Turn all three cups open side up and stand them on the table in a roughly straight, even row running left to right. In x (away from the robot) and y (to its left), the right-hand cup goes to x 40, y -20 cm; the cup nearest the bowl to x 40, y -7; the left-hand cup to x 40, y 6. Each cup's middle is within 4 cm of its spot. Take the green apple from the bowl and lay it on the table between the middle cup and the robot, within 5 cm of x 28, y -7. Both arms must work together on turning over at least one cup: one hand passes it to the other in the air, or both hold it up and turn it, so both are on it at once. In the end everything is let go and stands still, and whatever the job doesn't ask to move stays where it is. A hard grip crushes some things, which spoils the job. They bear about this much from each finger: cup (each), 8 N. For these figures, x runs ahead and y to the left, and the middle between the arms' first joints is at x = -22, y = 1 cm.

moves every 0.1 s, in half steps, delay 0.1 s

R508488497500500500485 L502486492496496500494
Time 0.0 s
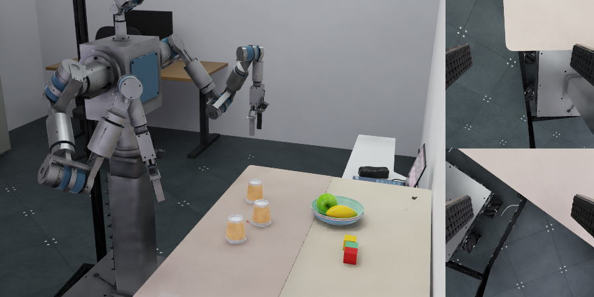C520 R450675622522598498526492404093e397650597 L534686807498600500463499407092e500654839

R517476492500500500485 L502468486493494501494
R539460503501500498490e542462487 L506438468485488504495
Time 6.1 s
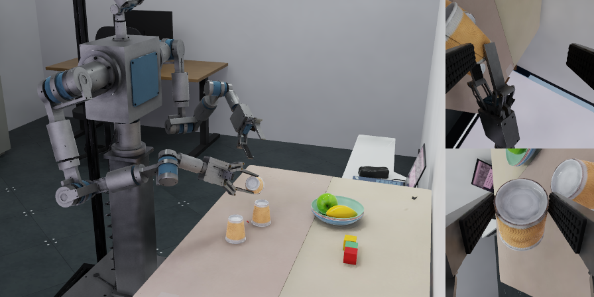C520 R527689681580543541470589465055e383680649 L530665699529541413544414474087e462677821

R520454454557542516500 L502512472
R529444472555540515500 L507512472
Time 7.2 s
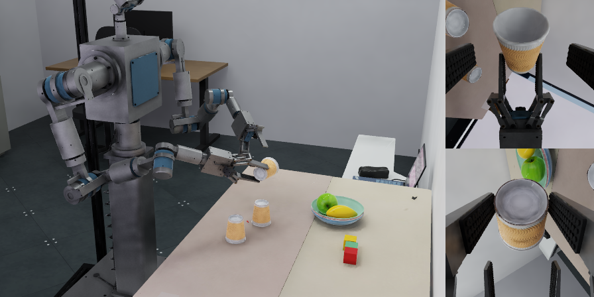C520 R533675672588536531456586525055e388680665 L532669690530540414544414475087e467676821

L515516463
L519522451e527486486
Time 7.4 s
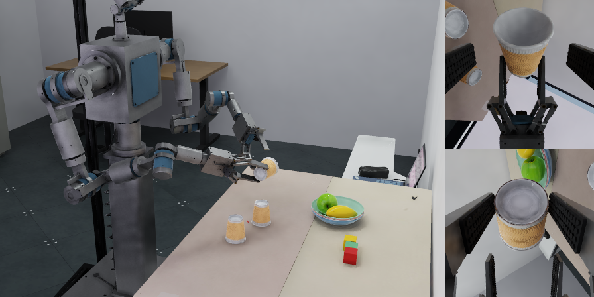C520 R533675672588536531456586525055e388680665 L533672686530541414544414474087e468675819

L512516459e531486495
L508508473
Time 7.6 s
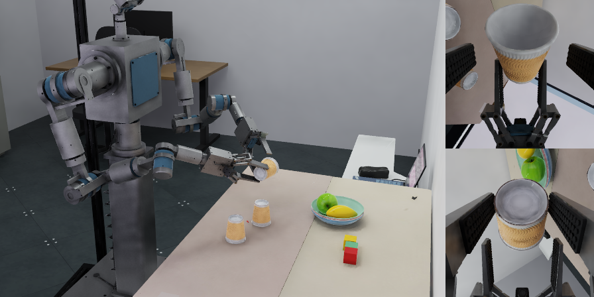C520 R533675672588536531456586525055e388680665 L535673681530540413544414475087e471674818

L507506481
L506506487
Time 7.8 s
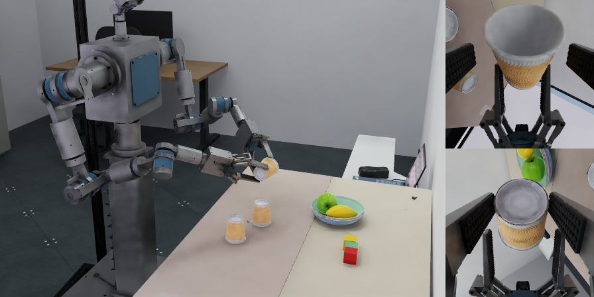C520 R533675672588536531456586525055e388680665 L536675679530540413544414475087e472673817

L504504491e520492509
L503502495e524492516
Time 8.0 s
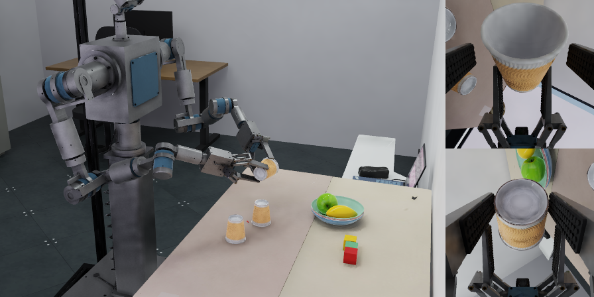C520 R533675672588536531456586525055e388680665 L536674677530540413544414475087e473672817

L501502498501500498475
L501500498500500500475
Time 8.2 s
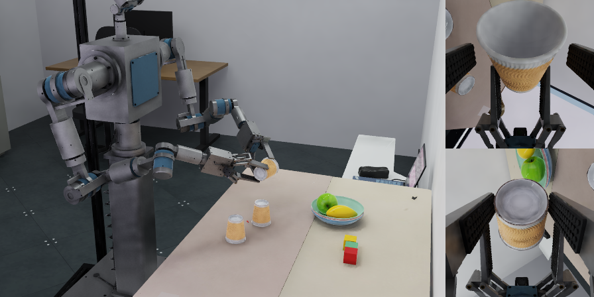C520 R533675672588536531456586525055e388680665 L536675677530540413543414475082e475672818

L501502498500500500485
hold
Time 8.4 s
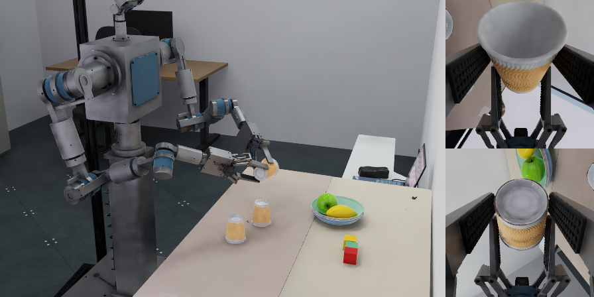C520 R533675672588536531456586525055e388680665 L536675677530540413543414475063e475672818

Le508498506
Le508498506
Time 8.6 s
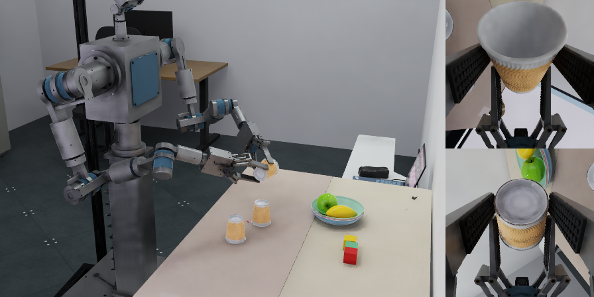C520 R533675672588536531456586525055e388680665 L536675677530540413543413475063e475671818

hold
hold
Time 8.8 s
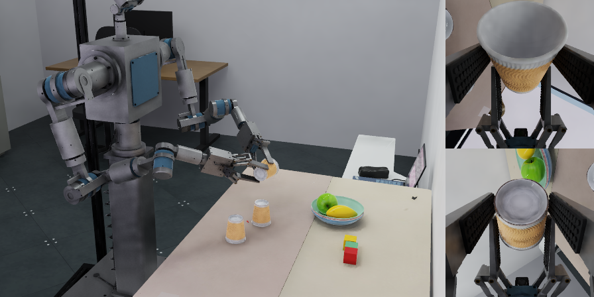C520 R533675672588536531456586525055e388680665 L536675677530540413543413475063e476671818

hold
R498500499500500500523
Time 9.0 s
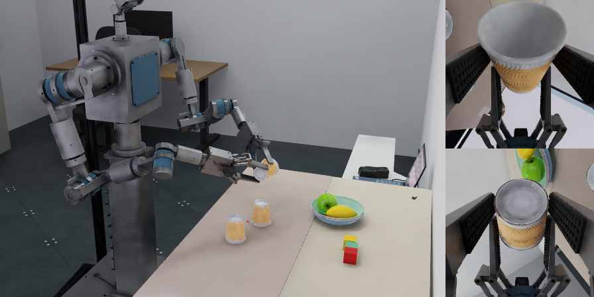C520 R533675672588536531456586525055e388680665 L536675677530540413543413475063e476671818

R498500499500500500523
R488496497500500500515 L508500515501500498500
